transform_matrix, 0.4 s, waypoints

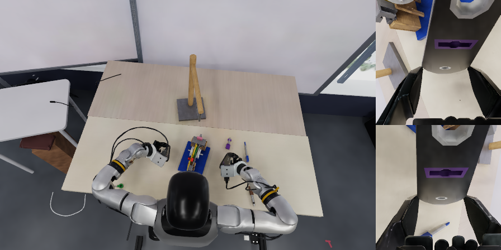R 274 -180 81, 61 37 -70, 71 11 69, 56. L 299 121 76, 35 -59 -73, -66 40 -64, 55. Camera -91 8 1041, 49 1 -87, 7 -100 2
right matrix: -0.334 0.715 0.615 0.274 0.922 0.114 0.369 -0.180 0.194 0.690 -0.697 0.081; gripper: 0.056
left matrix: -0.669 -0.657 0.348 0.299 -0.702 0.404 -0.587 0.121 0.245 -0.637 -0.731 0.076; gripper: 0.055

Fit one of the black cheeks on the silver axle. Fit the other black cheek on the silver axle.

right matrix: -0.374 0.642 0.669 0.276 0.787 -0.161 0.596 -0.091 0.491 0.749 -0.445 0.089; gripper: 0.044
left matrix: -0.708 -0.646 0.284 0.309 -0.496 0.171 -0.851 0.049 0.502 -0.744 -0.442 0.090; gripper: 0.044
